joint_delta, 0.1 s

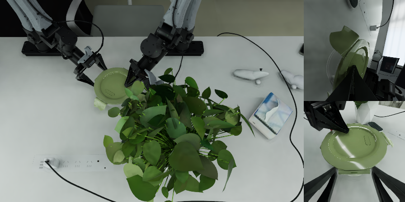R joints 56 81 11 39 0 1, 185 -37 60, 48 71 -51, 83 -56 -1, 78. L joints -37 72 18 19 14 -77, 232 80 82, 48 -68 -56, 28 -49 83, 0. Camera 692 165 834, -46 1 -89, 1 100 1

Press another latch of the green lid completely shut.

R501485504522499494502 L500506487462493503500
